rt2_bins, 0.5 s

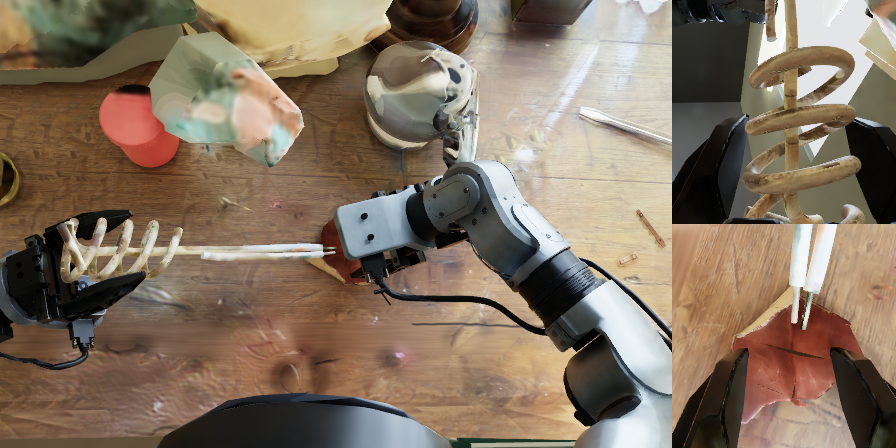R 248 -35 14, -19 58 -79, 95 30 -1, 45. L 220 172 137, 39 -90 17, 91 35 -23, 55. Camera 129 18 689, 21 -5 -98, 4 -100 6

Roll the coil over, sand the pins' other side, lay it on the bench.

0 128 128 128 128 128 128 117 128 127 128 128 127 126 116
